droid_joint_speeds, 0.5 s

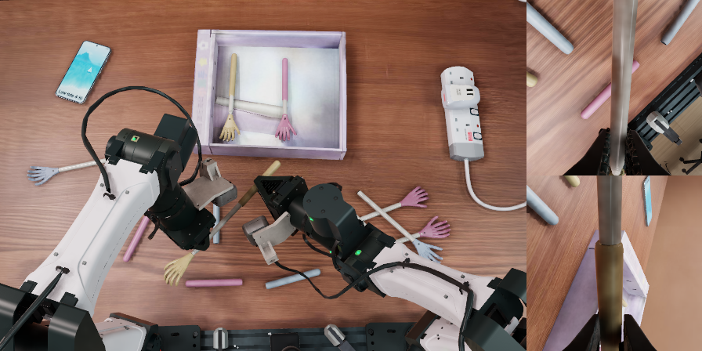R joints 45 82 26 31 -3 -88, 271 33 118, 60 68 -43, 33 28 90, 12. L joints -18 87 63 -81 20 27, 171 137 131, -32 -27 -91, -60 -69 42, 8. Camera 40 30 906, 30 0 -95, -2 -100 -1

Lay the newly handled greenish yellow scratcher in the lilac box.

[0.44, 0.01, 0.06, -0.05, 0.37, 0.19, 1.00, 0.01, -0.01, 0.00, 0.01, 0.02, 0.00, 1.00]
